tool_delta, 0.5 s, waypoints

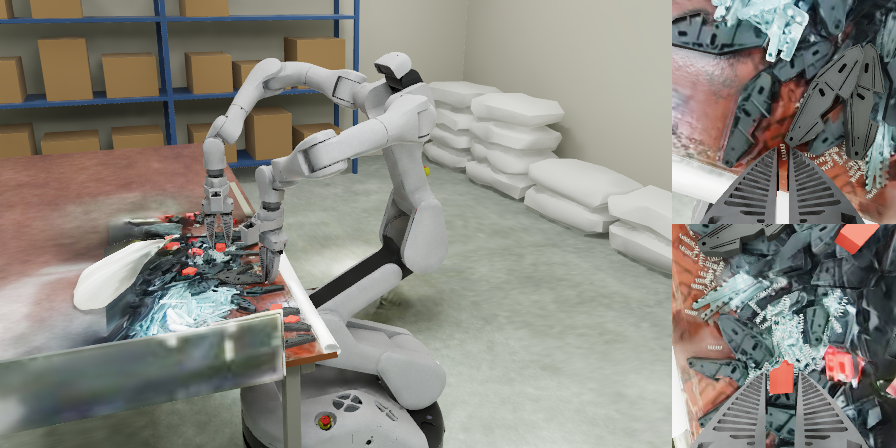R -391 784 1951, 0 100 -1, -99 0 -16, 39. L -207 813 1740, -7 99 8, -66 -11 74, 12. Base. Camera 828, 0 34 94, 100 0 0

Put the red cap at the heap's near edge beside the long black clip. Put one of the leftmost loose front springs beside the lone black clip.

R500500500500500500486 L499500500500500501488 B500500500
